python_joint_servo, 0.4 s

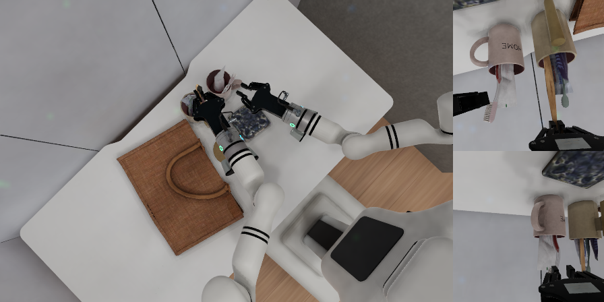R joints 20 108 -146 -76 -72 42 294, 488 -109 164, 95 22 -23, -24 97 -5, 19. L joints -57 -113 149 65 31 -51 80, 557 -11 218, 92 -26 -29, 29 95 8, 7. Camera 369 82 916, 5 -5 -100, -73 -69 0
right.servo_j([0.350, 1.887, -2.544, -1.329, -1.254, 0.734, 5.139])
right.gripper.move(0.019)
left.servo_j([-0.992, -1.976, 2.602, 1.127, 0.549, -0.888, 1.389])
left.gripper.move(0.007)

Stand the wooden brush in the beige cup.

right.gripper.move(0.018)
left.servo_j([-0.999, -2.048, 2.691, 0.928, 0.653, -0.826, 1.196])
left.gripper.move(0.000)
